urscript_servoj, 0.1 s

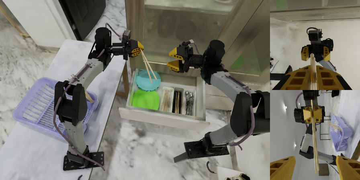R joints -1 90 56 31 -79 87, 361 -147 289, 19 98 0, -1 0 -100, 62. L joints -21 119 97 14 71 -81, 436 -21 295, -2 -100 -5, -4 -5 100, 5. Camera -87 43 860, 47 -2 -88, -9 -100 -2
servoj([-0.0108, 1.5690, 0.9787, 0.5345, -1.3817, 1.5266]) # right
rq_move(86) # right
servoj([-0.3668, 2.0691, 1.6998, 0.2424, 1.2329, -1.4175]) # left
rq_move(241) # left

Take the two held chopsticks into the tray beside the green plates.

servoj([-0.0080, 1.5791, 0.9825, 0.5274, -1.3745, 1.5284]) # right
servoj([-0.4089, 2.1205, 1.7131, 0.3346, 1.2297, -1.5171]) # left
rq_move(255) # left
